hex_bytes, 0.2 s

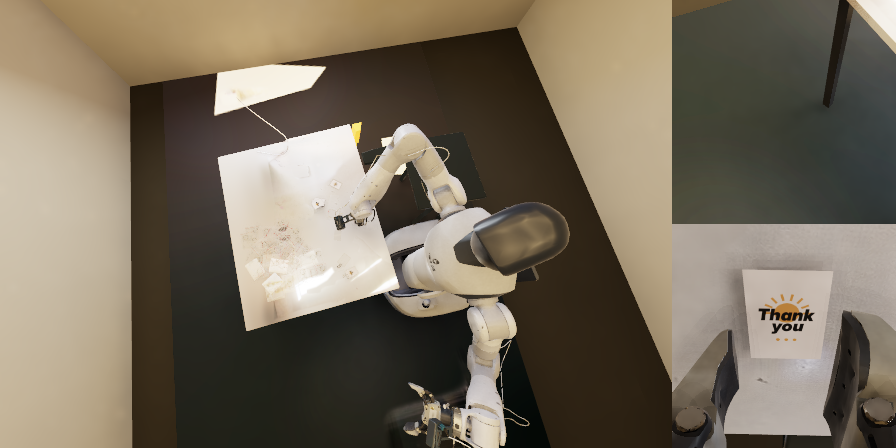R 110 1282 323, 0 100 0, -27 0 96, 39. L 231 985 -397, -94 27 19, 19 -1 98, 126. Camera 1307, 0 97 23, 100 0 0

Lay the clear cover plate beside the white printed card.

8787D071D7FF8016B4B0A800800800800800800000
